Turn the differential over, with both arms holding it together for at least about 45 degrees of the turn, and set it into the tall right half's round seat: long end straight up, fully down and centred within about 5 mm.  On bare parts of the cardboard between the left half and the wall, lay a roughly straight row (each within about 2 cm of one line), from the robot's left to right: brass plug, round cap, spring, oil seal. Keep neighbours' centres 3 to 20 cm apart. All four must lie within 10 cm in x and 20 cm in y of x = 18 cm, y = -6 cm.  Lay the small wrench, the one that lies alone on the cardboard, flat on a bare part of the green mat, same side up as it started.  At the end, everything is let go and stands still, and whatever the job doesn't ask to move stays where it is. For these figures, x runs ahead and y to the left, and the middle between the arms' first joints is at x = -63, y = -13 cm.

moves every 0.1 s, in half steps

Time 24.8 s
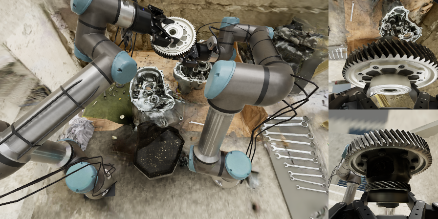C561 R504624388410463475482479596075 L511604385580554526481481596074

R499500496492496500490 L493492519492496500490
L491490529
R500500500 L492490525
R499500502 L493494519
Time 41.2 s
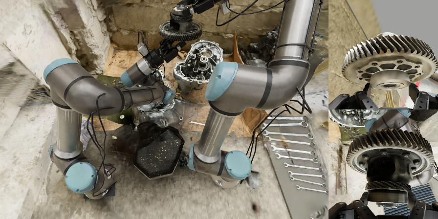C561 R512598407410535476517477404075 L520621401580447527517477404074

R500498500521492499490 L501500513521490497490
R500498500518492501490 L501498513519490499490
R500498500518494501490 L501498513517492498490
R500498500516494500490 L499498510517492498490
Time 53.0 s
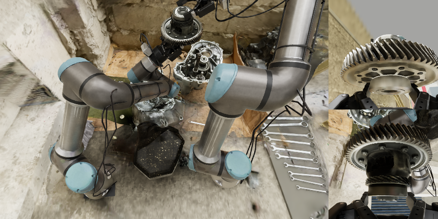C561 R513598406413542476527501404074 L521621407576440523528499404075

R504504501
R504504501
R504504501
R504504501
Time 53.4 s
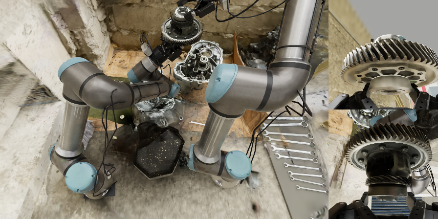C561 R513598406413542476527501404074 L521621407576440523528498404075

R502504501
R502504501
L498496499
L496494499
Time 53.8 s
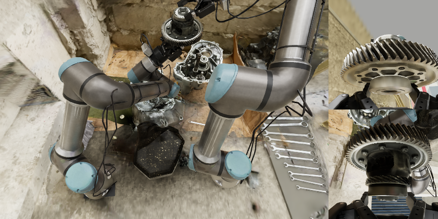C561 R513599406413542476527501404074 L522622408577440523528498404075

L496492499
L496492499
L496492499
L496492499
L496492499
L496492499
L496492499
L496492499
L496492499
L496492499
R499500502 L496492499
L496492499
L496492499
R499502502 L496492499
L496492499
L496492499
L496492499
L496492499
L496494499
L496494499
L496494499
L496492499
L496492499
L496492499
L496492499
L496492499
L496492499
R500500500 L496492499
R500498500 L496492499
R501498498 L496492499
L496492499
L497492497
L497494497
L497494497
L497494497
L496494499
L496494499
L496494499
L496494499
L496494499
L496494499
L496494499
L496494499
L496494499
L496494499
R500500500 L496494499
L496494499
L496494499
R500500500500500500514 L496494499
R500500500500500500514 L496494499
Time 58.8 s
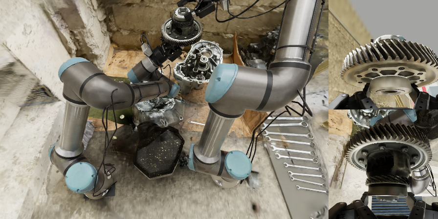C561 R513599406413542476527500404074 L522622407577440523528498404075

R500500500500500500514 L496494499
R500500500500500500514 L496494499
R500500500500500500514 L496494499
L496494499
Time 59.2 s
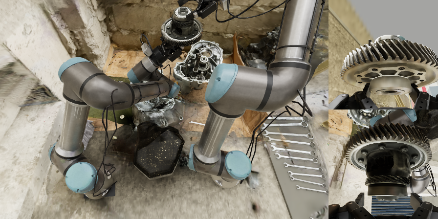C561 R513599406413542476527500404088 L522622407577440523528498404075

L496494499
L496494499
L496494499
L496494499
L496494499
L496494499
L496494499
L496494499
L496494499
L496494499
L496494499
L496494499
L496494499
L496494499
R500502500 L496494499
R500504500 L496494499
R500506500499500498500 L496494499
R500508500 L496494499
R498510499 L496494499
R499508498 L496494499
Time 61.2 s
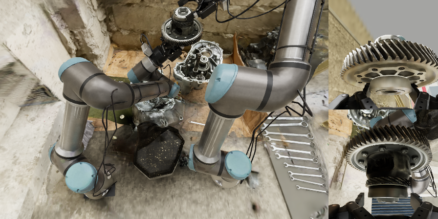C561 R513600406413542476527500404088 L522622407577440523528498404075

R499508498499500496500 L496494499
R499508498 L496494499
R498508499 L496494499
R498508499 L496494499
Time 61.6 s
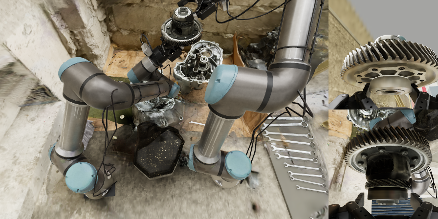C561 R513601406413544476527499404088 L522622407577440523528498404075

R500508500499500496500 L496494499
R501506498 L496494499
R501506498 L496494499
L496494499
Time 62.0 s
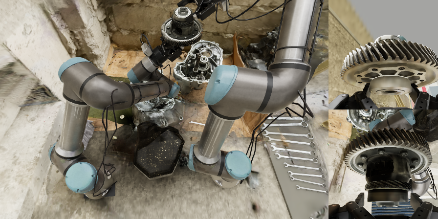C561 R513601406414545475527499404088 L522622407577440523528498404075

R500502500 L496494499
R498500499 L496494499
L496494499
L496494499
L496494499
L496494499
L496494499
L496494499
L496494499
L496494499
R502500501500500500496 L496494499
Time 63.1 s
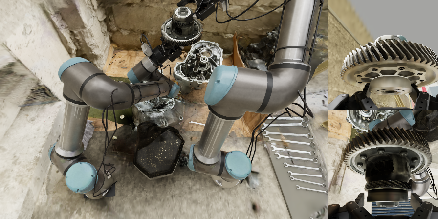C561 R513601406414545475527498404088 L522622407577440523528498404075

L496494499
L496494499
L496494499
L496494499
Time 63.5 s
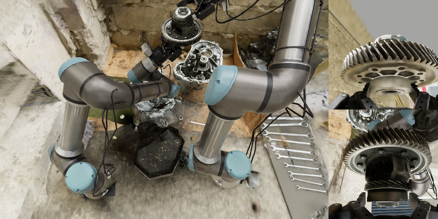C561 R513601406414545475527498404084 L522622407577440523528498404075

L496494499
L496494499
L496494499
L496494499
L496494499
L496494499
L496494499
R500500500500500500495 L498494499
R500500500500500500495 L496494499
R500500500500500500495 L496494499
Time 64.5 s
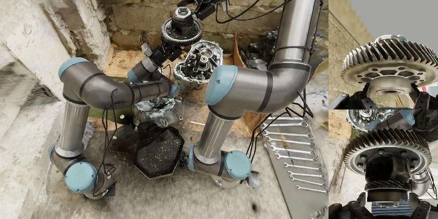C561 R513601406414545475527498404082 L522622407577440523528498404075

L496494499
L496494499
L496494499
L496494499
L496494499
L498494499
L496494499
L496494499
L496494499
L496494499
L496494499
R500500500500500500493 L496494499
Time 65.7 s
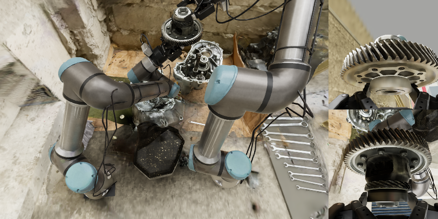C561 R513601406414545475527498404079 L522622407577440523528498404075

R500500500500500500493 L496494499
R500500500500500500460 L496494499
R500500500500500500460 L496494499
R500500500500500500460 L498494499
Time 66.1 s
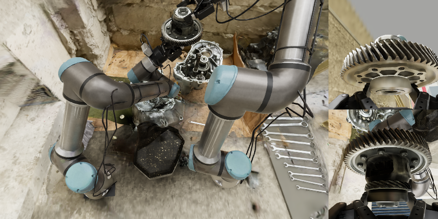C561 R513601406414545475527499404075 L522622407577440523528498404075

R500500500500500500460 L498494499
R500500500500500500460 L498494499
L496494499
L496494499
L496494499
L496494499
R498498499 L498494499
R498498499 L498494499
R500496500 L496494499
R500494500 L496494499
R500494500 L496494499
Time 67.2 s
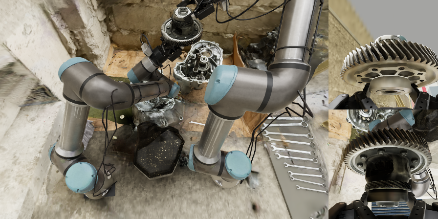C561 R513601406414545475527498404075 L522622408576440523528498404075

R500496500 L498494499
L498494499
L498496499
L498496499
L498496499
L498496499
L498496499
L498496499
L498496499
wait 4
L500500500
hold
L500502500
L502504501
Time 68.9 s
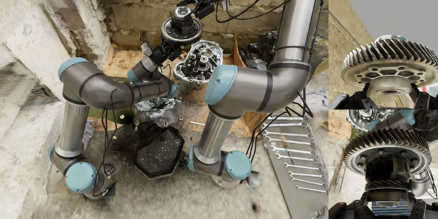C561 R513601406414545475527499404075 L521621407576440523528498404075

L502506501
L503508503
L503510503
L503510503498500501490
L503510503
L503512503
L503510503
L503510503
L503510503
L503510503
L503508503
L503508503
L503508503
L503508503
L503508503
L503508503
L503508503
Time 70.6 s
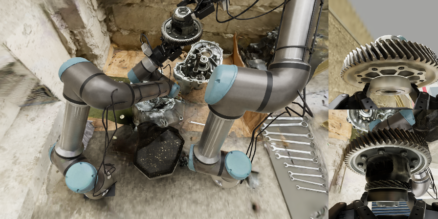C561 R514601406414545475527498404075 L522622408576440524528498404075

L502508501
R499498498 L502506501
R497496497 L502506501
R497496497 L502506501
R497496497 L502504501
R497496497 L502504501500500500514
R497496497 L502504501500500500514
R497496497 L502504501500500500514
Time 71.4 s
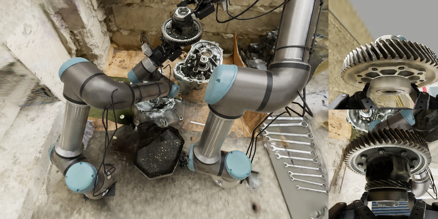C561 R514601406414545475527498404075 L522622408576440524528498404075

R497496497 L502504501500500500514
R497496497 L502504501500500500512
R497496497
R497496497
R497496497
R497496497
R497496497
R497496497
R497496497
R497496497
R497496497
R497496497
R497496497
R497496497
R497496497
R497496497
R497496497
R508496500 L492502498
R519498505 L485504496
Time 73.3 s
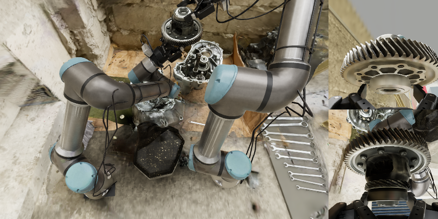C561 R514601406414545475527498404075 L522623408576440524528498404088

R530500510 L475508493
R538504514 L465510491
R539508518500502500490 L460510487
R538512520 L458510487
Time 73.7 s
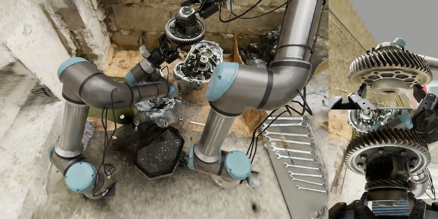C561 R518602408414545476527498404075 L518624407576440524528498404088

R535516524500504500490 L456512486
R533518525499506502490 L456512486
R530522526501506502490 L455512490485504502500
R530524528501506502490 L453514496470508503500
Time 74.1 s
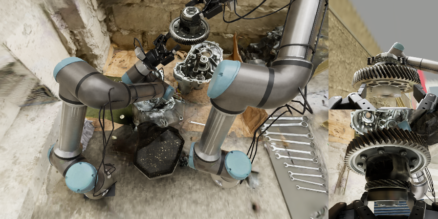C561 R522604411414545477525498403075 L513625406576440525528496404088

R527526530501506502490 L452514500458512502500
R527526530502506501490 L451516504448514501500
R525526529500508500490 L451516506444512500500
R525526529500508500490 L450516508440512499500
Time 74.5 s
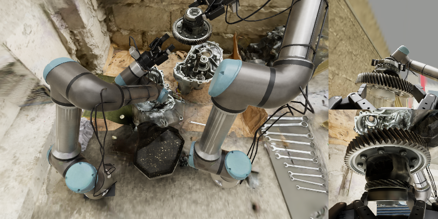C561 R526607414413545480522499402075 L508627406578446531523478405088

R525526531499508502490 L450516508440510499500
R525526531499508502490 L452518508438510498500
R525526531501508502490 L452518508439508496500
R525526531501508502490 L452518508437508496500
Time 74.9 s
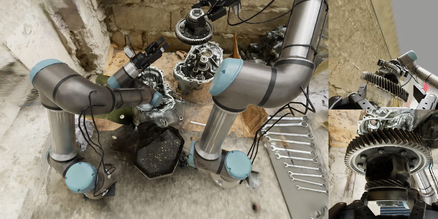C561 R529610418412544483519499402075 L503629407580455541519455413088

R525526529501506502490 L450518508437506494500
R525526529499506502490 L450518508437504494500
R527526530500506500490 L450518508438504492500
R527526532500508500490 L450518508438502492500
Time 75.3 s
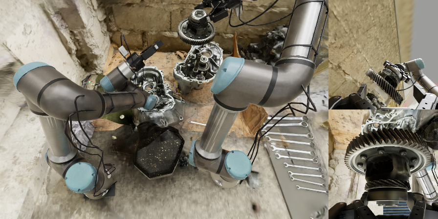C561 R532614422411544485516499401075 L497631408580465549515433427088

R527526532500508500490 L450518508438500490500
R525526531501508502490 L451518506438500490500
R525526531501508502490 L451518506438498490500
R525526529501508502490 L451518506439498488500
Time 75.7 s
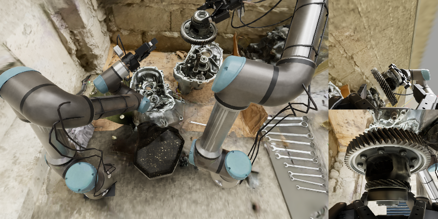C561 R535617425411544488513500401075 L492633409579476556512416447088

R525526529501508502490 L450518508439496488500
R525526529502506501490 L450518508439494486500
R525526531500506500490 L450520508439492486500
R525526531500506500490 L449520507439492486500
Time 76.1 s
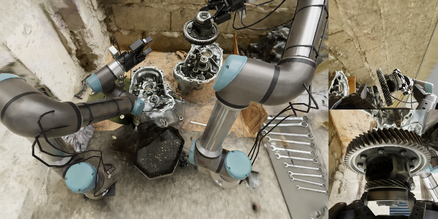C561 R539620429410544491511500401075 L486635410577487563508405470088

R525526531499508502490 L449520505439490486500
R525526531499508502490 L449520505440490484500
R525524531501508502490 L449520505440488484500
R525524531501508502490 L451520506440486484500
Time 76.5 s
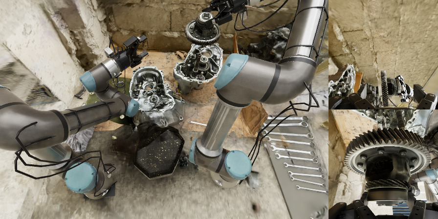C561 R542624433410543493508500400075 L480638411574499567503400494088

R525524531501508502490 L451518506442484485500
R527526532502508501490 L451518506442484483500
R527526530500508500490 L449518505442482483500
R527526530500508500490 L449520505442480483500
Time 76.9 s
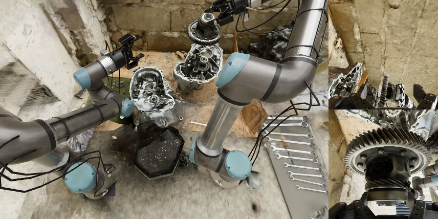C561 R545627436410543496504501400075 L475640411570511571496402519088

R525526529499506502490 L449520505442480483500
R525526531501506502490 L449520505444478483500
R525526531501506502490 L449520505444476483500
R525526531501506502490 L451518506445476482500
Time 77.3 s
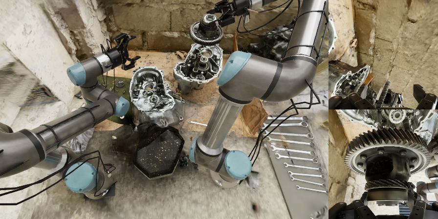C561 R549630440409542499502501400075 L469642412565523573487410541088

R525526531502506501490 L450516508447474482500
R523528529502506501490 L451516506447472482500
R523528529500506500490 L449516505449470483500
R522530528500506500490 L449516505449470483500
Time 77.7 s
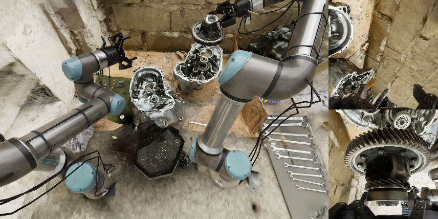C561 R551634443409542501500501400075 L464644413560534573477420556088

R522532528499506502490 L449516505449468483460
R520532526501506502490 L449516505449468483460
R518534525 L451514506451466483460
R518536525 L451514506451464483490
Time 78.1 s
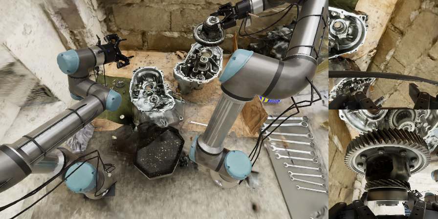C561 R554638447409542503497501400075 L458647414552547571462438569067

R517536523502504501490 L451514506453464484471
R517538523 L449516505453462484487
R515538522 L449516505455462484500
R513538522 L449516505455460484500
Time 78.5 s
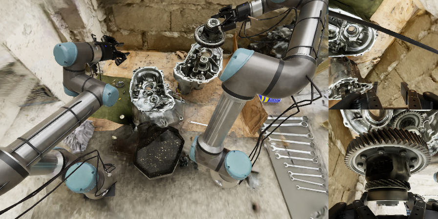C561 R557643449409542504496502400075 L452649414545558568448455573046

R513540520 L449516505454460486500
R511540520 L451514504456460486500
R509530515 L462510503466468489500
R507528512 L464510503469468492500
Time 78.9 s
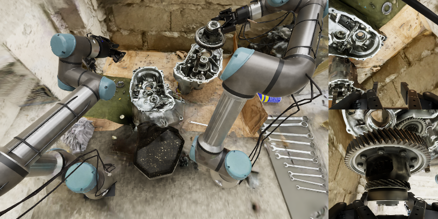C561 R558648451409542504496502400075 L447651415538567563435471570046

R505526512 L466510504471470492500
R505526512 L468510504475472493500
R506526510 L468510504475472493500
R506524510 L470510505477472494500
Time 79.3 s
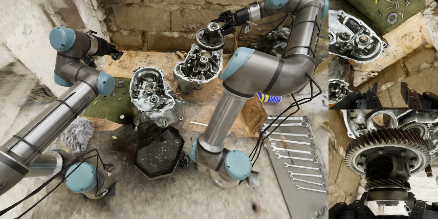C561 R559651453409542505496502400075 L443652415533573560426481565046

R504522509 L470510503477474494500
R504520509 L474508504479476494500
R502518507 L477508502481478495500
R502516507 L479508503483480495500
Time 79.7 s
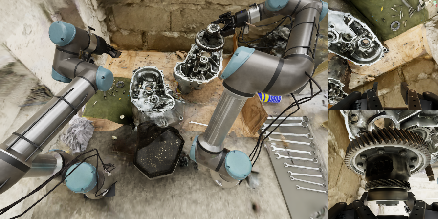C561 R560654454409542505496502400075 L440653416529578556420488558046

R502516507 L479506503485482496500
R502514507 L481506503486482496500
R503512505 L483506504488484497500
R503510505 L483504502490486497500
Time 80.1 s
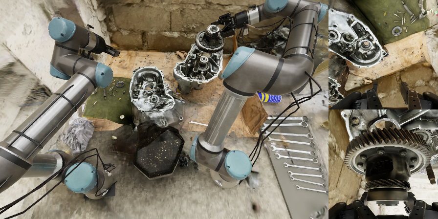C561 R560656454409542505496502400075 L438654416526580553415493553046

R501508504 L487504503490488497500
R501508504 L487504501492488500500
R501506502 L489504501492490500500
R499506502 L489504501492490500500
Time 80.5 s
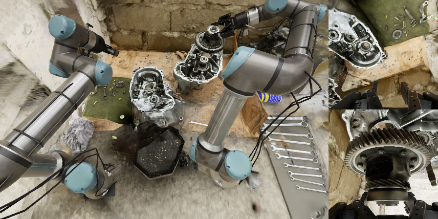C561 R560657455409542505496502400075 L436654416524582551413495549046

R499506502 L489502501494490498500
R499506502 L489502501494490498500
R501506502 L489502501494490498500
R501506502 L489502501494490498500
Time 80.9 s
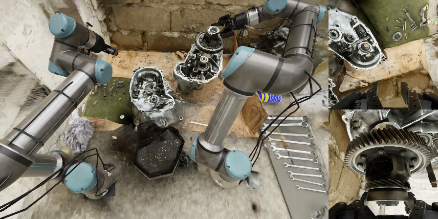C561 R561658455409542505496502400075 L435655416523583550411497546046

R501506502 L489502501494490498500
R501506502 L489504501494492498500
R499506502 L489504501494492498500
R499506502 L491504502494492500500
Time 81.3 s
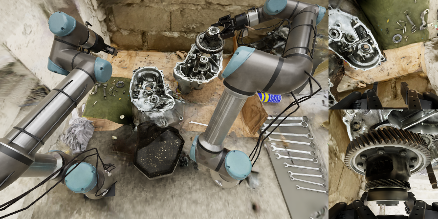C561 R561659455409542505496502400075 L434655416522585549410498543046

R499504502 L491502502494492500500
L493502502496494499500
L495500503
L496500501
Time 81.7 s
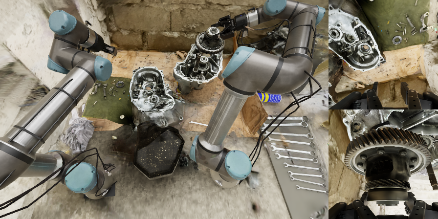C561 R561660456409542505496502400075 L434655416521585548409499541046

hold
hold
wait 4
R498506501
R496514501
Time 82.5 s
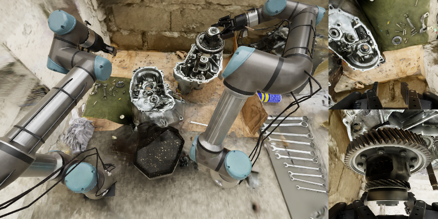C561 R561660456409542505496502400075 L433655416521585548408500540046

R496514501
R494518500
R493522502
R493520502
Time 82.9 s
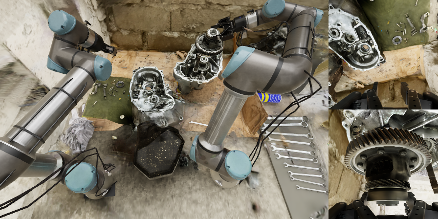C561 R561662456409542505496502400075 L433655416521585548408500540046

R493522502
R494524500
R494522500
R494522500
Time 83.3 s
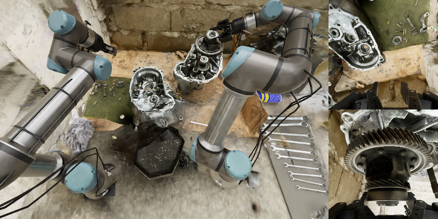C561 R561666456409542505496502400075 L433655416521585548408500540046

R494520500
R496520501
R496518501
R496516501
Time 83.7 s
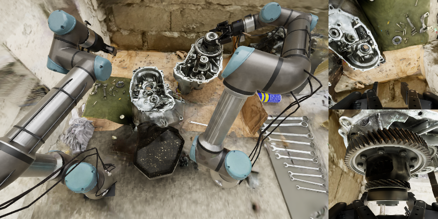C561 R560668456409542505496502400075 L433655416521585548408500540046

R496514501
R496512501
R496512501
R496510501
